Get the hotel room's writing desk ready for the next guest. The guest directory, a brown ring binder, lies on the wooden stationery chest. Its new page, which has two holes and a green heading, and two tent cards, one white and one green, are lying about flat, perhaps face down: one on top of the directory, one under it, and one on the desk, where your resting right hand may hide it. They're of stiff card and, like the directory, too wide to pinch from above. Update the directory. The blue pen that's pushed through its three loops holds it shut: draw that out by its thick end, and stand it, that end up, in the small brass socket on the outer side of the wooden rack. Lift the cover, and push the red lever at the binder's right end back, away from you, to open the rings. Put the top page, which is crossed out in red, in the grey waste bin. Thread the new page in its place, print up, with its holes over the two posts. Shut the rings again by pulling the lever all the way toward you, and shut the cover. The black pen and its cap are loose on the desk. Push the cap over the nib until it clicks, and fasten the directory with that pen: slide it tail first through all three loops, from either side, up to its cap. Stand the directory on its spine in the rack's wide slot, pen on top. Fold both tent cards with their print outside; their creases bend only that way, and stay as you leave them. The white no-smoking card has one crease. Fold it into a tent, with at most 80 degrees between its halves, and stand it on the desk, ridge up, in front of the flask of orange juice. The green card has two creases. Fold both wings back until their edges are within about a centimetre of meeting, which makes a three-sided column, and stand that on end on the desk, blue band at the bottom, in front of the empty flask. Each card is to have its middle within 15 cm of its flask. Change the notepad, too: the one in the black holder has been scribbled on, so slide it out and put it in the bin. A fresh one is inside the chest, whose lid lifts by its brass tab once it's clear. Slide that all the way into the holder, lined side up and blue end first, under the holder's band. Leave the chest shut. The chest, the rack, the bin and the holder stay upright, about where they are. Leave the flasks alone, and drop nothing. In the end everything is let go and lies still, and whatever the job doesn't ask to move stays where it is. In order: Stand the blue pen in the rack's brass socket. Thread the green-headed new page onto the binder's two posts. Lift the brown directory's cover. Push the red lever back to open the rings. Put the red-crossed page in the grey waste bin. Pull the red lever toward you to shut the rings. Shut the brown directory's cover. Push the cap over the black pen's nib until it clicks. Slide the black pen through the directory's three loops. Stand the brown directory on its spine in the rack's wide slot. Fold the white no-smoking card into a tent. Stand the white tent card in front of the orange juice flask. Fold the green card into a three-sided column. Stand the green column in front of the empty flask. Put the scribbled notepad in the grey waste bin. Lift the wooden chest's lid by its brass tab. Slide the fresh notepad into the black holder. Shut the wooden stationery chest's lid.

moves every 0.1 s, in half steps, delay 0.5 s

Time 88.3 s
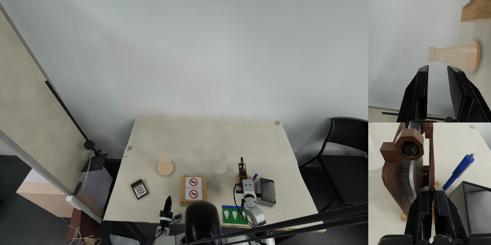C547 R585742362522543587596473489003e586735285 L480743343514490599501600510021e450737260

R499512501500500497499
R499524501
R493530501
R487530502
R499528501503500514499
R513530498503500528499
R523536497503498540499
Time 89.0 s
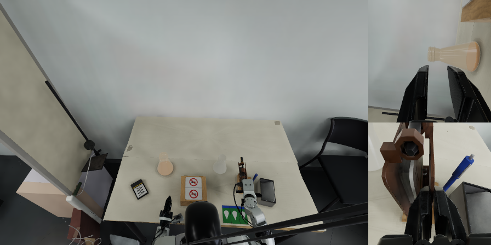C547 R584742362522543588596473489003e586735285 L480743343514490599501600510021e450737260

R525536497505498544499
R521534498505498538499
R518532498503500531499
R508516500504500518499
R503510497502500510499
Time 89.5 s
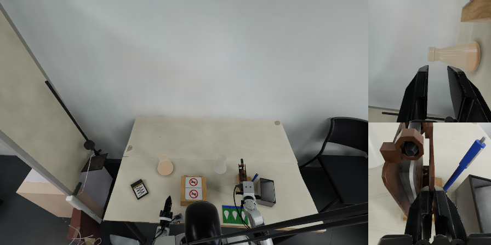C547 R585748362520543588597481488003e585737282 L480743343514490599501600510021e450737260

R500508497
R499508496
R499508496
R499508496
R499508496
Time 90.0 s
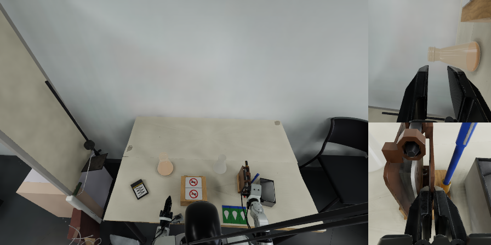C547 R589753362510543590599502488003e583738278 L480743343514490599501600510021e450737260

R499506496
R500506497
R500506497
R499506499
R499506499
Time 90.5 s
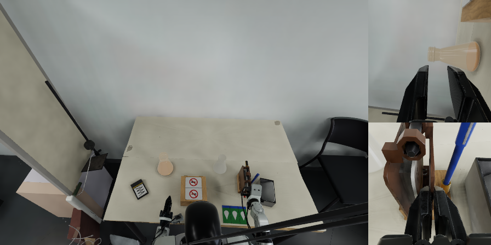C547 R589753362510543590599503488003e583739278 L480743343514490599501600510021e450737260

R499504499
R499504499
R499504499
R499504499
R499504499
R499504499
R499504499
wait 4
R499502499500500500514
R499502499500500500507
hold
R504488504
R504490504
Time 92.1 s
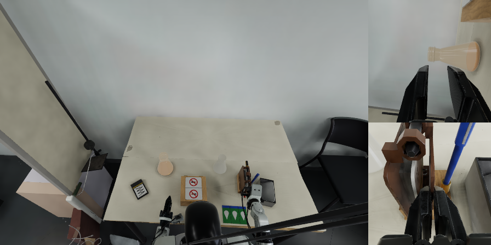C547 R589753362510543590599504488003e583739278 L480743343514490599501600510021e450737260

R504492504
R503494503
R503496500
R503496500
R500488483
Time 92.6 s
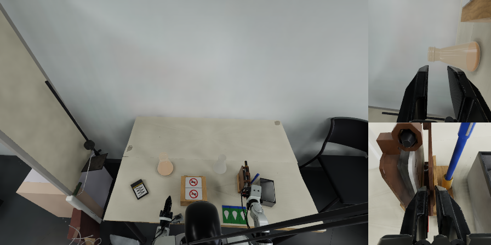C547 R589755362509544589599505488008e583739277 L480743343514490599501600510021e450737260

R495482465
R492472442
R489464431
R490472453
R490480482
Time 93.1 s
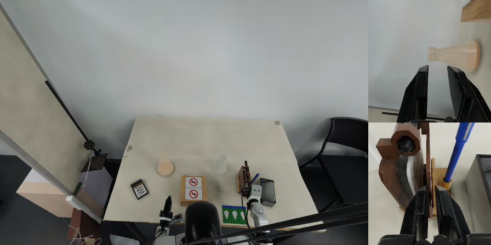C547 R589754361510543590599504487008e583738276 L480743343514490599501600510021e450737260

R496494499
hold
R497504497
R497504497
R497504497
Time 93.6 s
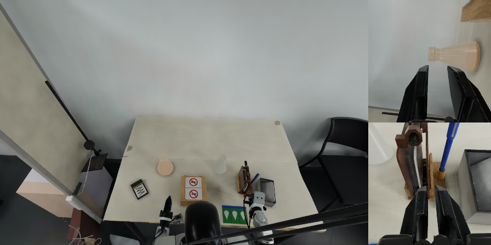C547 R589749351510543590599503488008e582736267 L480743343514490599501600510021e450737260

hold
hold
hold
hold
R483500497497484503540
